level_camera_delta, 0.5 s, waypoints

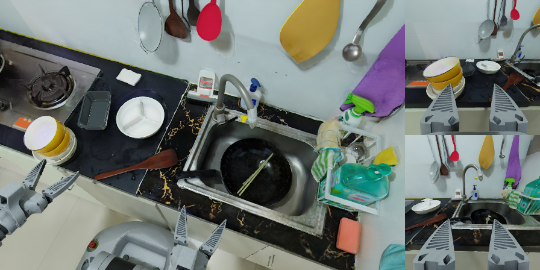R -1 855 172, 30 34 89, 95 1 -32, 119. L -490 872 335, 31 38 87, 94 1 -34, 119. Camera 1157, -1 88 47, 100 1 0

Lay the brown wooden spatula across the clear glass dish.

L548517508495530506479
